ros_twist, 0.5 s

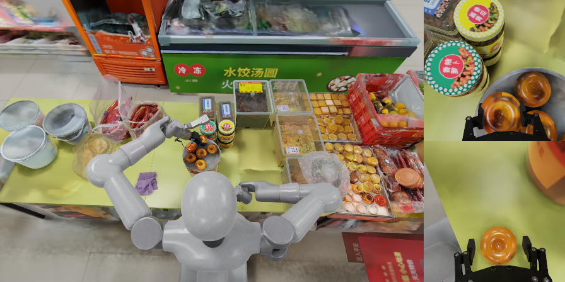R 269 1 45, 22 53 -82, 93 -38 0, 70. L 534 82 220, 29 -51 -81, -87 -50 0, 49. Camera -121 -10 1284, 52 3 -85, 4 -100 -1

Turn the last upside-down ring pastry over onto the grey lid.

right_twist: {linear: {x: 0.001, y: 0.001, z: -0.032}, angular: {x: 0.00, y: 0.00, z: 0.00}}
right_gripper: {position: 0.071}
left_twist: {linear: {x: 0.003, y: -0.001, z: -0.033}, angular: {x: 0.02, y: 0.02, z: 0.00}}
left_gripper: {position: 0.008}
